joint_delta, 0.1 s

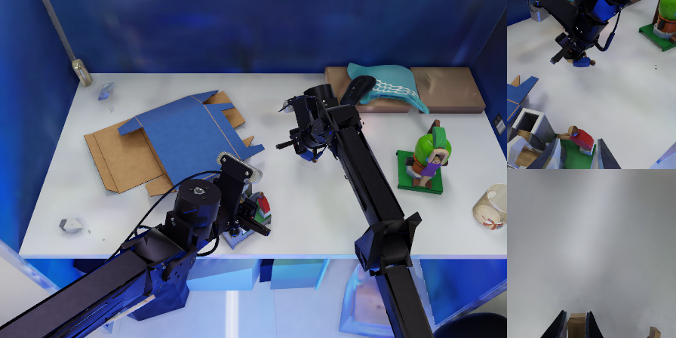R joints 13 160 166 -62 -5 -5, 623 -150 54, 48 20 -85, 33 -94 -3, 11. L joints -42 92 68 -1 -2 1, 387 -14 212, 70 -57 -44, -63 -78 1, 24. Camera -6 3 854, 57 -3 -82, -6 -100 0

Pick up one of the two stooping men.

R499497505510508495489 L500500500500500500501
